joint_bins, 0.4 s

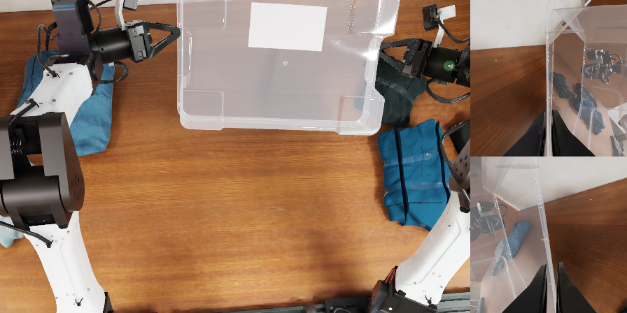R joints -26 121 91 -36 -73 -16, 477 -300 171, 52 81 -26, 44 -52 -73, 9. L joints 0 124 91 6 70 -16, 527 98 190, 30 -94 -16, -65 -33 69, 7. Camera -9 29 876, 37 -4 -93, -8 -100 1

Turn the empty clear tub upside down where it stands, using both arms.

128 155 158 49 135 86 2 129 103 64 176 110 86 0
